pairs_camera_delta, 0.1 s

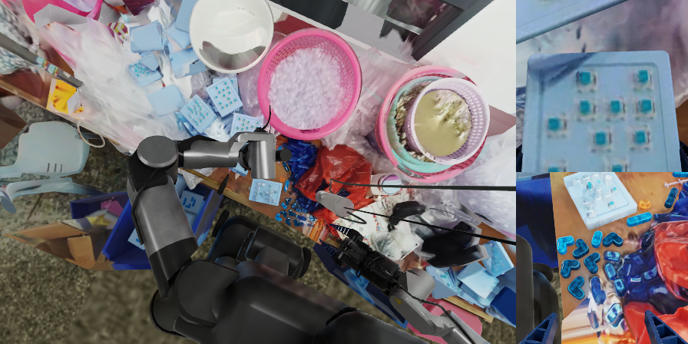R 244 217 831, -60 -36 72, 57 -82 6, 60. L -72 -48 897, -30 -5 95, 83 47 29, 93. Camera 993, 0 -6 -100

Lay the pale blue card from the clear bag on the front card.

R: position x=+0 y=+0 z=+0 rotation rx=+0.0 ry=+0.0 rz=+0.1 grip=+1 | L: position x=-4 y=+3 z=-1 rotation rx=+0.1 ry=-0.3 rz=+0.0 grip=-41
